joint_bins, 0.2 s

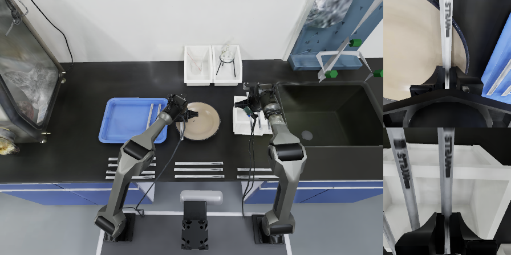R joints 5 122 -107 -1 65 6, 490 -259 122, 28 -1 -96, 2 100 0, 5. L joints -29 135 -119 8 65 -35, 476 63 62, 28 1 -96, -5 100 -1, 5. Camera -82 -7 970, 49 2 -87, 1 -100 -1

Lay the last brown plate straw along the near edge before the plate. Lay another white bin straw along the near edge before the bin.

128 122 121 128 135 126 0 128 121 125 127 134 129 0
